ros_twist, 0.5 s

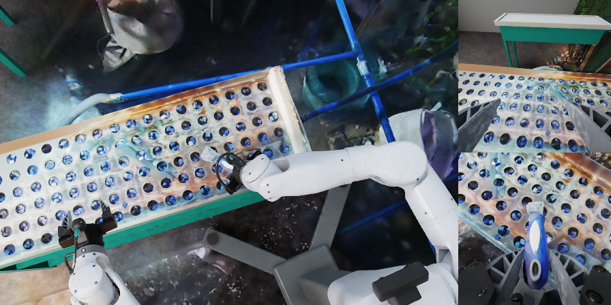R 463 183 151, 35 15 -92, 45 -89 2, 30. L 501 589 265, 82 -1 -57, -1 -100 0, 83. Camera 251 293 1465, 20 -8 -98, -39 -92 0

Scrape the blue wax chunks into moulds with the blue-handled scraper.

right_twist: {linear: {x: -0.027, y: -0.045, z: -0.005}, angular: {x: -0.06, y: -0.24, z: 0.66}}
right_gripper: {position: 0.000}
left_twist: {linear: {x: 0.000, y: 0.000, z: 0.000}, angular: {x: 0.00, y: 0.00, z: 0.00}}
left_gripper: {position: 0.083}
